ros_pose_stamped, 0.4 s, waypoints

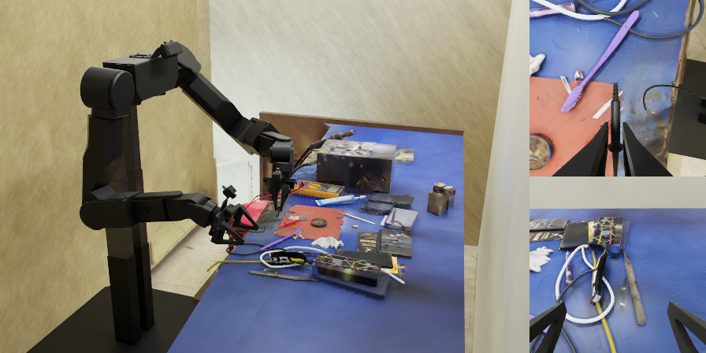R 445 -240 95, 94 -2 -35, -1 -100 2, 99. L 451 7 75, 9 -41 -91, -98 -19 -1, 14. Camera 1003 -1598 799, -33 88 -34, 94 35 0
right_pose: {position: {x: 0.4450, y: -0.2395, z: 0.0955}, orientation: {x: 0.821, y: 0.001, z: 0.571, w: 0.011}}
right_gripper: {position: 0.0989}
left_pose: {position: {x: 0.4507, y: 0.0072, z: 0.0754}, orientation: {x: 0.754, y: -0.621, z: 0.169, w: 0.133}}
left_gripper: {position: 0.0136}

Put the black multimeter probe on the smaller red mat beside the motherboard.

right_pose: {position: {x: 0.4440, y: -0.2395, z: 0.0935}, orientation: {x: 0.821, y: 0.001, z: 0.571, w: 0.011}}
left_pose: {position: {x: 0.4991, y: 0.0741, z: 0.0704}, orientation: {x: 0.878, y: -0.428, z: 0.194, w: 0.094}}
left_gripper: {position: 0.0000}
